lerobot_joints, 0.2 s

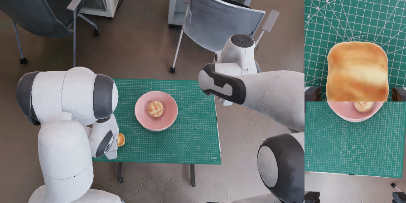R joints 13 -2 -8 -140 0 138 -45, 476 -205 271, 0 0 -100, 100 10 0, 77. L joints -4 28 7 -162 20 191 106, 317 242 29, 0 0 -100, -98 -20 0, 78. Camera -40 42 1120, 46 2 -89, 5 -100 0
{"right_j1.pos": 12.9, "right_j2.pos": -2.0, "right_j3.pos": -7.5, "right_j4.pos": -139.8, "right_j5.pos": -0.5, "right_j6.pos": 137.7, "right_j7.pos": -44.8, "right_grip.pos": 99, "left_j1.pos": -4.4, "left_j2.pos": 28.4, "left_j3.pos": 7.4, "left_j4.pos": -162.2, "left_j5.pos": 19.7, "left_j6.pos": 190.7, "left_j7.pos": 106.1, "left_grip.pos": 100}

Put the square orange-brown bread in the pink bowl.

{"right_j1.pos": 12.9, "right_j2.pos": -2.0, "right_j3.pos": -7.5, "right_j4.pos": -139.8, "right_j5.pos": -0.5, "right_j6.pos": 137.7, "right_j7.pos": -44.8, "right_grip.pos": 100, "left_j1.pos": -4.6, "left_j2.pos": 28.3, "left_j3.pos": 7.6, "left_j4.pos": -162.2, "left_j5.pos": 19.6, "left_j6.pos": 190.8, "left_j7.pos": 106.2, "left_grip.pos": 93}
